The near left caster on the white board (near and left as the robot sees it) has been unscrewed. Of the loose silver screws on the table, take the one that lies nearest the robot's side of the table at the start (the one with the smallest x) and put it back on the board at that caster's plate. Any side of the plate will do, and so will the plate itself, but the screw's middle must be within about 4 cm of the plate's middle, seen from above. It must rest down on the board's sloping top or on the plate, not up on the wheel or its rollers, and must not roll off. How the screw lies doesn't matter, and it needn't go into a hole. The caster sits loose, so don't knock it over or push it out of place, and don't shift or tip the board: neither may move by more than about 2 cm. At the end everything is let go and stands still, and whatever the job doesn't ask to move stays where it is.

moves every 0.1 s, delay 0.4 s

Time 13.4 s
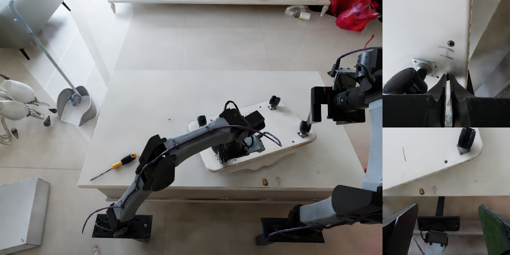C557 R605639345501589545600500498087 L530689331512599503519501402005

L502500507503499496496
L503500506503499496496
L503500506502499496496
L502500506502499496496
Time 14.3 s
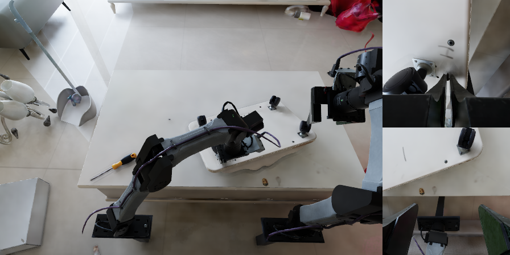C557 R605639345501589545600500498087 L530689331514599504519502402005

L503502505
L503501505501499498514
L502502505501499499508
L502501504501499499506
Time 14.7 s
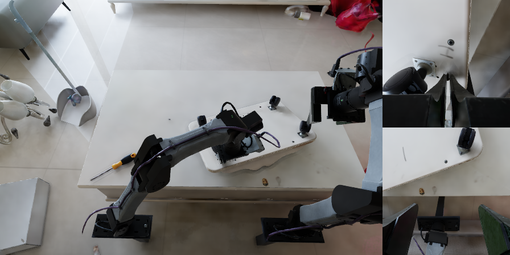C557 R605639345501589545600500498087 L530689331515599505519502402005

L503502499
L502501498
L502501498
L502501498
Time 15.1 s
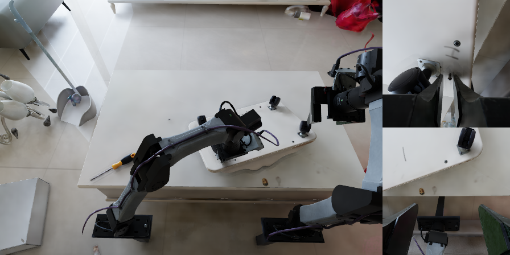C557 R605639345501589545600500498087 L531689333516598506520503402014

L502494496
L503486495
L503473490501500497500
L502460486501500494500
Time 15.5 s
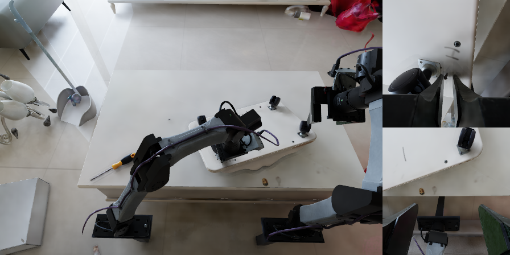C557 R605639345501589545600500498087 L531689333517598506520503402013

L497453478501500493500
L495444472501500491500
L492443468502499490537
L487451466501499491537
L486471472499498496524
L491485482
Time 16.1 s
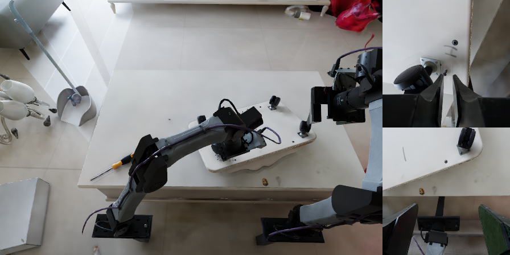C557 R605639345501589545600500498087 L533682331524597509520504402013

L496493489
L497495491
L497494491
L498493492
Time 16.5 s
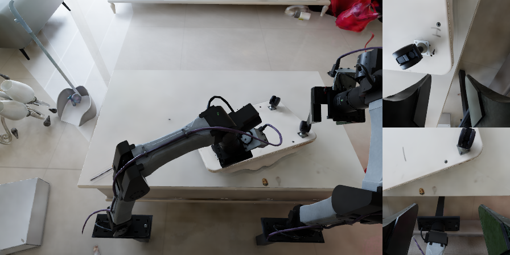C557 R605639345501589545600500498087 L530671325532594511520505402050

L497493492
L497493494
L496493496
L496493497
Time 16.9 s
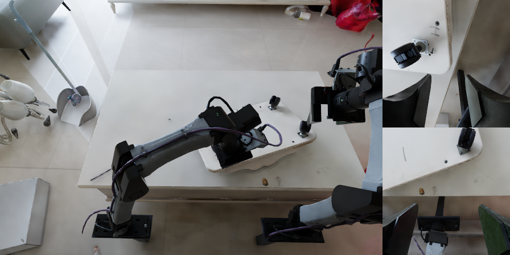C557 R605639345501589545600500498087 L530671324532594511521504402050

L497493498
L499494499
L500497500
hold
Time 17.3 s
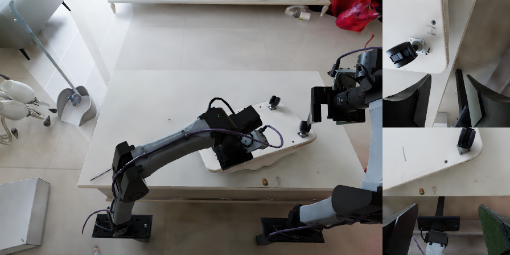C557 R605639345501589545600500498087 L530671323531595510521503402050

hold
hold
hold
hold
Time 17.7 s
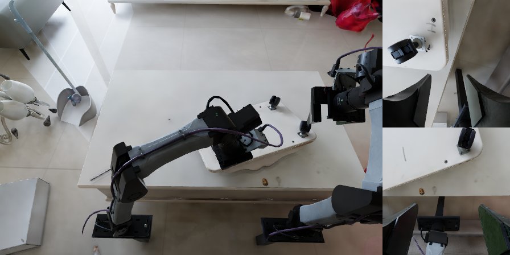C557 R605639345501589545600500498087 L530669323532594510522503402050

hold
hold
hold
hold
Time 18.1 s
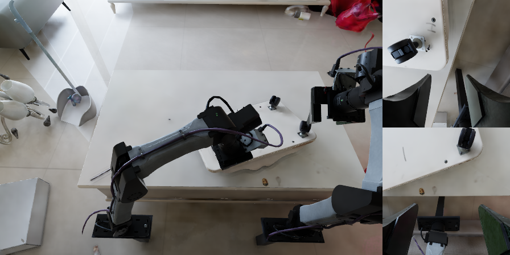C557 R605639345501589545600500498087 L529669323532594510522503402050

hold
hold
hold
hold
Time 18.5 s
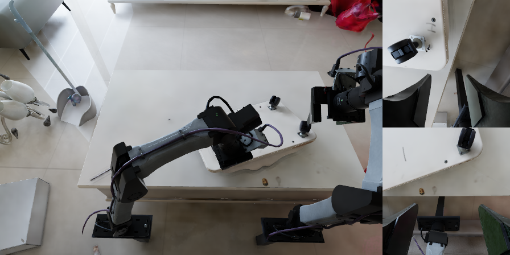C557 R605639345501589545600500498087 L529669323532594510522503402050

hold
hold
hold
hold
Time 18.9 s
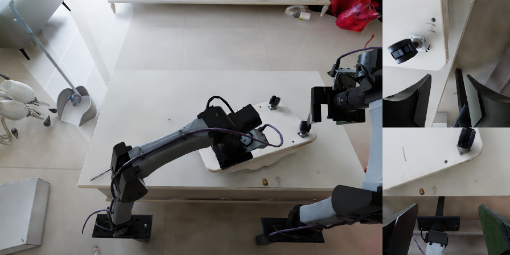C557 R605639345501589545600500498087 L529669323532594510522503402050

done
